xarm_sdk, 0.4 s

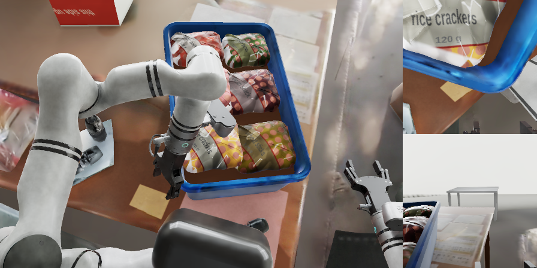R 420 -329 178, 93 25 -28, 25 -97 -3, 64. L 234 124 212, -33 16 -93, -70 -71 12, 62. Camera 1 -2 952, 45 9 -89, 27 -96 3
right.set_servo_cartesian([419.7, -328.7, 178.4, -174.0, -73.7, 8.8])
right.set_gripper_position(850)
left.set_servo_cartesian([234.0, 123.8, 212.1, 172.6, 20.2, -47.3])
left.set_gripper_position(815)

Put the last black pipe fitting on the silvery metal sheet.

left.set_servo_cartesian([206.6, 7.6, 202.2, 176.7, 15.9, -51.9])
left.set_gripper_position(818)
